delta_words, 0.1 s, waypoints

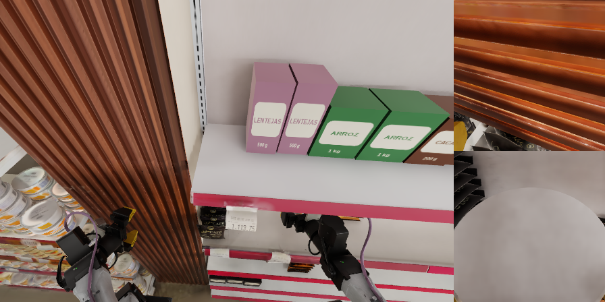R 286 656 357, -19 34 92, 98 4 18, 93. L -318 671 299, 29 41 86, 8 -91 41, 91. Camera 852, 2 71 71, 100 -3 0

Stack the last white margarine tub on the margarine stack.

R left 51 down 12 near 33 ccw 15 close 11 L right 67 up 6 near 10 tipaway 3 cw 14 tipright 3 open 1
